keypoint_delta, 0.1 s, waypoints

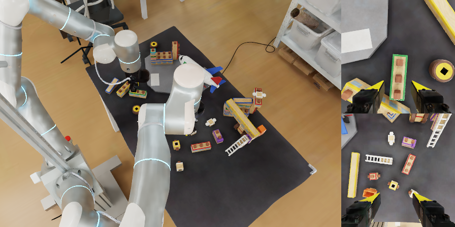R 57 1043 528, 0 100 0, 56 0 -83, 57. L -191 1199 853, 0 100 1, -12 1 -99, 46. Camera 1260, 0 87 50, 100 0 0

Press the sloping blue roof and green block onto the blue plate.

R500500500497500503502501496 L483501509508501496491501506
